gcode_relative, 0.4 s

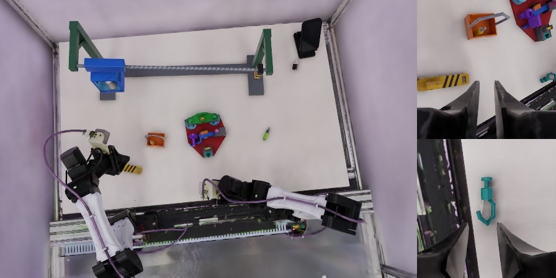R 84 -34 60, 6 62 -78, 99 -11 -1, 36. L 234 281 187, 57 -51 -64, -29 -85 43, 17. Camera 40 21 1391, 19 -3 -98, -10 -99 1

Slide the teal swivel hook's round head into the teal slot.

T1 G91 G1 X0.1 Y-0.3 Z0.7 A-0.2 B0.4 C0.0 S36.4
T2 G91 G1 X-1.3 Y6.8 Z2.7 A-1.4 B1.0 C4.1 S17.3
